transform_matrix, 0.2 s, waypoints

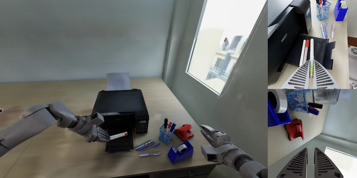R 459 -370 166, 92 -6 -38, 38 21 90, 24. L 447 177 100, 25 -48 -84, -93 -36 -7, 9. Base. Camera 46 28 675, 86 -1 -51, -1 -100 0
right matrix: -0.025 0.384 0.923 0.459 0.975 0.213 -0.063 -0.370 -0.221 0.899 -0.379 0.166; gripper: 0.024
left matrix: 0.270 -0.930 0.250 0.447 -0.800 -0.362 -0.479 0.177 0.535 -0.071 -0.842 0.100; gripper: 0.009
base: 0.000 0.000 0.000

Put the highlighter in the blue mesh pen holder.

right matrix: -0.025 0.383 0.923 0.459 0.975 0.214 -0.062 -0.370 -0.221 0.898 -0.379 0.165
left matrix: 0.001 -0.963 0.271 0.444 -0.885 -0.127 -0.448 0.134 0.465 -0.239 -0.852 0.112; gripper: 0.000
